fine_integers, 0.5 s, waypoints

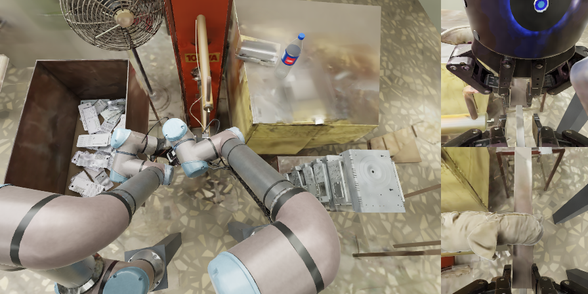R 437 -21 161, -3 -21 -98, -99 17 -1, 26. L 443 22 158, -14 -75 -64, -98 18 0, 34. Camera 188 -12 1050, 29 -13 -95, -17 -98 8
43665,-2092,16058,19164,-22787,2123,2647,44262,2213,15758,15253,-18184,7080,3437

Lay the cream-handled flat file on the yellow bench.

43141,-1927,16058,19178,-22794,2082,0,45190,6842,19937,15249,-18192,7103,3365
